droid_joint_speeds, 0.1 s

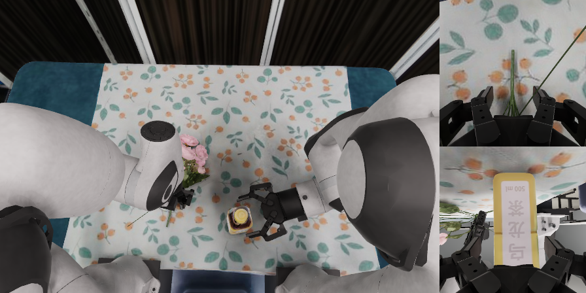R joints 27 15 -29 -165 72 101 -45, 182 -64 96, -27 91 -32, -96 -28 2, 85. L joints -36 0 12 -170 -9 154 131, 221 146 36, -28 4 -96, 18 98 -1, 55. Camera 89 -7 859, 36 2 -93, 5 -100 -1

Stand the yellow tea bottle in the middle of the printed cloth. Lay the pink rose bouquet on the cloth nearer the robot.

[0.01, 0.06, 0.07, 0.03, 0.07, -0.06, 0.00, 0.00, -0.02, 0.10, -0.02, 0.02, -0.10, 0.07, 0.07, 0.36]
